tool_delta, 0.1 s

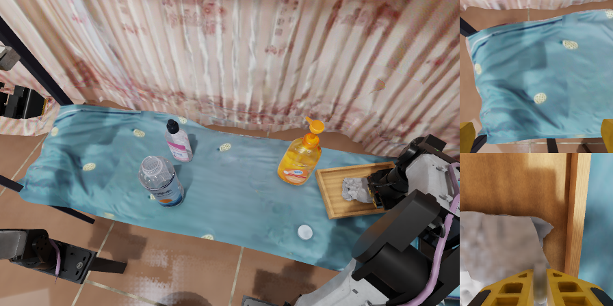R 415 654 215, 13 99 1, 13 0 -99, 8. L -457 400 348, 10 88 46, 97 1 -24, 94. Camera 702, 0 87 48, 100 0 0

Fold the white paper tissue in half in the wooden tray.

R499501502499500500492 L500500500
